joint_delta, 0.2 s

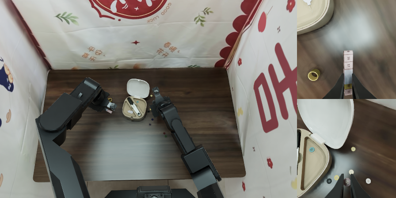R joints -30 5 29 -81 -17 -3 63, 555 -31 81, 62 30 -73, 44 -90 0, 9. L joints 81 -24 -107 50 -6 -67 26, 532 222 65, -10 -21 -97, -86 51 -2, 10. Camera 56 24 1254, 40 -2 -91, -2 -100 1

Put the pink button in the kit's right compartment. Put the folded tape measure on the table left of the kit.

R477437525567536472444496 L469504476454476535528494
